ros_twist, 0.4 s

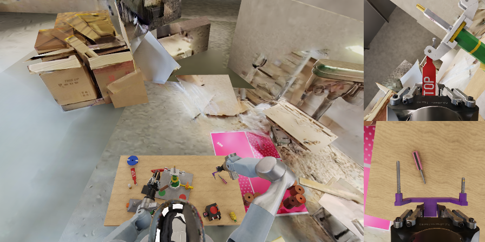R 585 -310 442, 36 12 -92, -33 94 0, 26. L 514 128 541, 98 -21 0, -12 -55 -83, 27. Camera -59 1 1676, 68 -3 -74, -1 -100 2

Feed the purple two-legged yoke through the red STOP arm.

right_twist: {linear: {x: -0.107, y: 0.033, z: 0.039}, angular: {x: 0.00, y: -0.04, z: 0.27}}
right_gripper: {position: 0.008}
left_twist: {linear: {x: 0.000, y: 0.000, z: 0.000}, angular: {x: 0.00, y: 0.00, z: 0.00}}
left_gripper: {position: 0.009}
